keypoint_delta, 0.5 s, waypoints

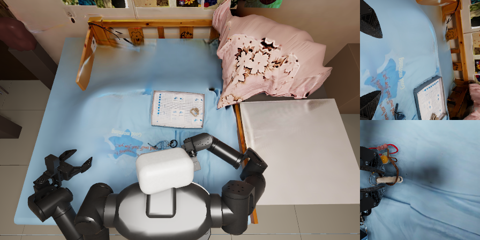R 47 1269 353, -6 98 20, -95 0 -32, 24. L -482 1041 275, 34 56 76, 92 -2 -39, 92. Camera 1320, 1 91 40, 100 -1 0

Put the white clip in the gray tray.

R499507501501500498501500498
